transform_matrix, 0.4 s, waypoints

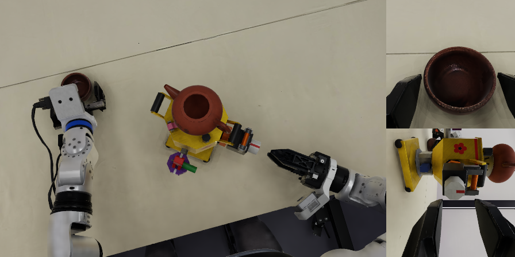R 214 -138 97, 57 82 1, -2 0 100, 32. L 444 210 27, 89 1 -46, 2 -100 1, 74. Camera 139 34 833, 21 -5 -98, -22 -97 0
right matrix: -0.822 -0.018 0.569 0.214 0.569 -0.001 0.822 -0.138 -0.015 1.000 0.011 0.097; gripper: 0.032
left matrix: 0.460 0.018 0.888 0.444 0.020 -1.000 0.010 0.210 0.888 0.013 -0.460 0.027; gripper: 0.074

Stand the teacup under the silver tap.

right gripper: 0.033
left matrix: 0.461 0.020 0.887 0.444 0.019 -1.000 0.012 0.211 0.887 0.011 -0.461 0.026; gripper: 0.032
